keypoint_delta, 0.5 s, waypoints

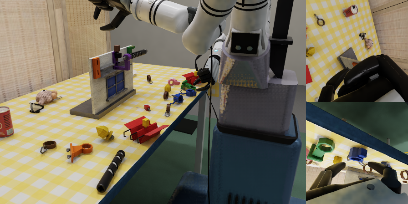R 191 350 1112, -71 70 5, 9 16 -98, 44, tips -7 68 134, -6 132 141, -14 89 85, -32 88 81, -51 93 79. L -142 54 726, -56 73 39, -47 -66 59, 29, tips 13 70 134, 15 122 140, 20 86 84, 37 87 77, 55 94 73. Camera 391, 0 35 93, 100 0 0

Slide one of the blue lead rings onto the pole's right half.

R476524502500498508501501496t500501500i500499500 L500500500498497503502503498t500500500
